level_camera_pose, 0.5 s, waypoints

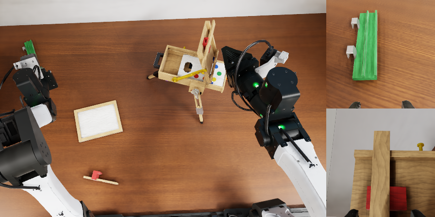R 162 590 379, -42 18 89, 29 95 -6, 34. L -432 826 465, -37 44 82, 92 2 40, 27. Camera 896, 0 93 37, 100 0 0
R541648345458518589529595494034 L392706366463544582592502540027

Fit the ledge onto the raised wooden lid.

L387710368464543583592500539028
